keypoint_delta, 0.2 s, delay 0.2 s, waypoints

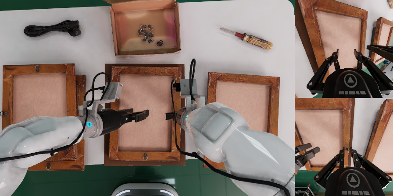R 122 793 0, 0 100 7, 100 0 0, 23. L -20 805 7, 50 85 15, 87 -49 -8, 60. Camera 856, 1 100 7, 100 -1 0

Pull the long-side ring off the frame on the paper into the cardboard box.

R502497503521500500476500500 L496506496495503502502497501
